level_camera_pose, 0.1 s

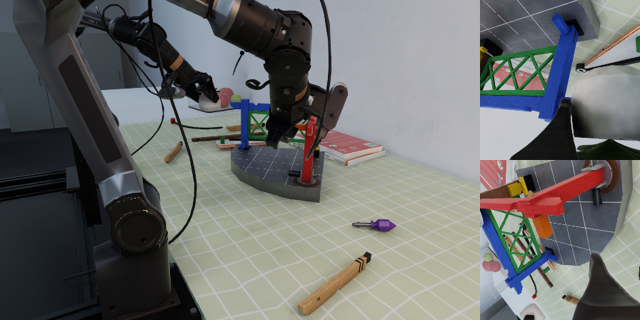R 91 155 593, 11 69 72, -42 69 -59, 29. L -93 148 911, 58 73 35, -67 18 72, 62. Camera 337, 0 34 94, 100 0 0
R523539398511569572458569441029 L477537478558573535433518572062

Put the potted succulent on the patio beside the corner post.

R523539398512569572458569441030 L484534475564570533440517578022
